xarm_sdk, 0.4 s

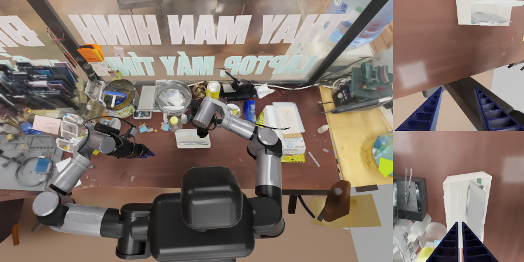R 421 -31 142, 4 0 -100, -100 0 -4, 8. L 291 230 203, -1 -52 -85, 0 -85 52, 51. Camera 58 11 1262, 31 -2 -95, -6 -100 0
right.set_servo_cartesian([421.0, -31.2, 142.0, -177.7, -0.2, -90.1])
right.set_gripper_position(64)
left.set_servo_cartesian([291.1, 230.4, 202.5, 148.6, 0.5, 0.0])
left.set_gripper_position(418)

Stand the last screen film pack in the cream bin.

right.set_servo_cartesian([417.5, -33.6, 106.1, -177.8, -0.2, -90.2])
right.set_gripper_position(0)
left.set_servo_cartesian([291.3, 230.7, 202.5, 148.6, 0.4, 0.0])
left.set_gripper_position(413)
